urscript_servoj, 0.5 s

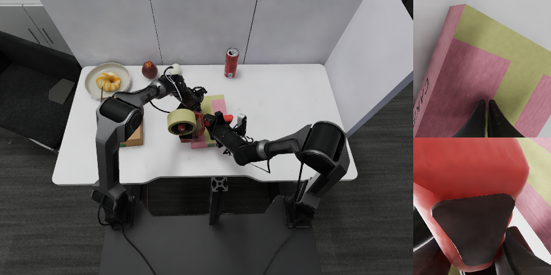R joints 61 98 -34 37 -44 79, 280 1 159, 77 53 -36, -39 -6 -92, 31. L joints -30 118 -83 -21 41 -45, 385 41 79, 14 -38 -92, 50 -77 39, 0. Camera -187 14 934, 46 -1 -89, 0 -100 1
servoj([1.0688, 1.7044, -0.5921, 0.6376, -0.7639, 1.3861]) # right
rq_move(175) # right
servoj([-0.5245, 2.0612, -1.4421, -0.3700, 0.7227, -0.7861]) # left
rq_move(255) # left

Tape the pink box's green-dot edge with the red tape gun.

servoj([1.0699, 1.7082, -0.5921, 0.6434, -0.7833, 1.3922]) # right
rq_move(255) # right
servoj([-0.5320, 2.0919, -1.4173, -0.3948, 0.6940, -0.7594]) # left
